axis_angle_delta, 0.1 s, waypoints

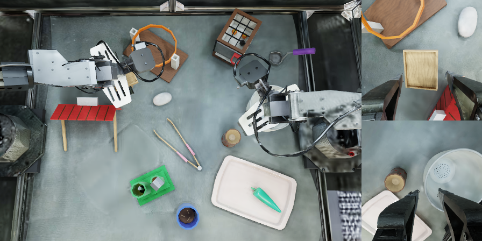R 39 -218 149, 18 4 -98, 52 -85 6, 24. L 156 138 111, 31 -14 -94, -89 -38 -24, 65. Camera -122 -7 845, 21 -2 -98, -1 -100 2

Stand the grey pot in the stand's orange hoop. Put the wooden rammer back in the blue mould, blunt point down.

right position: 0.2 -0.2 -0.2; rotation: -0.85 -0.50 -0.17 0.6; gripper: 2.6
left position: 0.0 0.0 0.0; rotation: -0.63 0.68 -0.37 0.9; gripper: 6.5
